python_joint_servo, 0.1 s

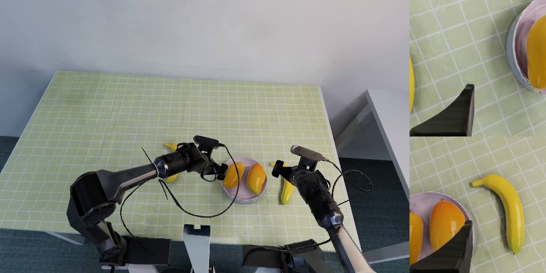R joints 15 53 -41 -18 52 43, 236 -291 189, 51 -15 -84, -32 -95 -3, 100. L joints -56 95 -72 9 49 -42, 255 -9 146, 29 -25 -92, -32 -93 15, 92. Camera -120 0 952, 53 2 -85, 6 -100 2
right.servo_j([0.255, 0.927, -0.723, -0.307, 0.916, 0.743])
right.gripper.move(0.100)
left.servo_j([-0.979, 1.655, -1.264, 0.162, 0.861, -0.728])
left.gripper.move(0.092)

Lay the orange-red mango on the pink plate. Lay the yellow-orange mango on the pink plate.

left.servo_j([-0.934, 1.539, -1.178, 0.136, 0.851, -0.672])
left.gripper.move(0.096)
